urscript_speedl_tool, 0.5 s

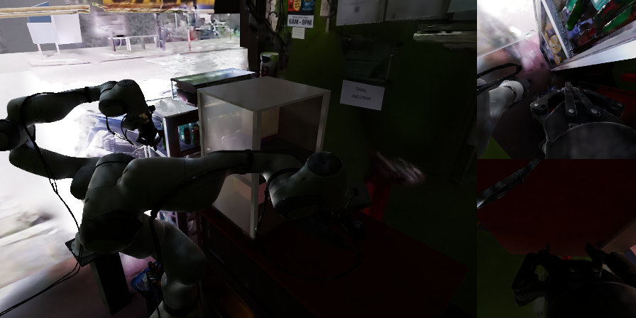R 299 581 652, 35 87 36, -71 -1 70, 87. L -392 577 1218, 13 95 28, 96 -19 20, 0. Camera 677, 0 46 89, 100 0 0

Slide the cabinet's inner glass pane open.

speedl(in_tool([0.000, 0.000, 0.000, 0.00, 0.00, 0.00]), a=5) # right
rq_move(1) # right
speedl(in_tool([-0.011, 0.151, 0.021, 0.16, 0.20, 0.41]), a=5) # left
rq_move(254) # left
